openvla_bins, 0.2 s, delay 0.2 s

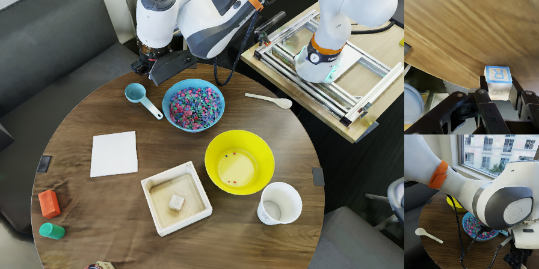R -163 -205 841, -22 20 95, -78 55 -30, 29. Camera 677, 1 -46 -89

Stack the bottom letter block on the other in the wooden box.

129 127 120 128 127 125 0
